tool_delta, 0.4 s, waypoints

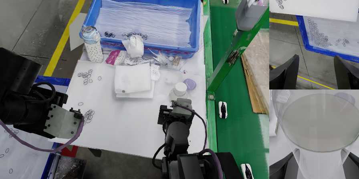R 148 670 301, 18 20 96, 98 -3 -18, 59. L -235 471 214, 18 92 36, -25 40 -88, 50. Camera 728, 0 87 50, 100 0 0

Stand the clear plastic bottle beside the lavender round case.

R534543538498512503459 L500500500500500500501
